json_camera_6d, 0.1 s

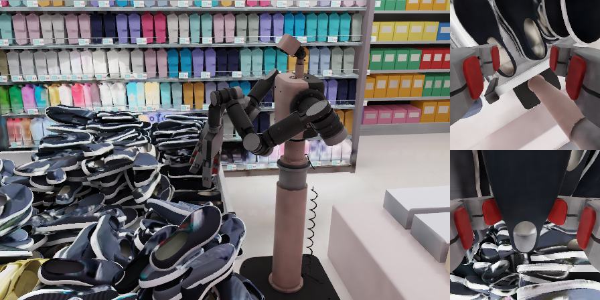R -165 98 1967, -42 88 22, 10 29 -95, 41. L -63 131 1819, -6 81 58, 38 -52 76, 85. Camera 1015, 0 -94 -34
{"right": {"position": [-0.165, 0.098, 1.967], "rotation": [0.904, 0.373, 0.211, 0.105, 0.286, -0.952], "gripper": 0.041}, "left": {"position": [-0.063, 0.131, 1.819], "rotation": [-0.924, -0.267, 0.274, 0.378, -0.523, 0.764], "gripper": 0.085}}

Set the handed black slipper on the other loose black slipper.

{"right": {"position": [-0.172, 0.108, 1.974], "rotation": [0.900, 0.377, 0.219, 0.105, 0.301, -0.948], "gripper": 0.002}, "left": {"position": [-0.063, 0.130, 1.819], "rotation": [-0.924, -0.266, 0.273, 0.376, -0.523, 0.765], "gripper": 0.086}}
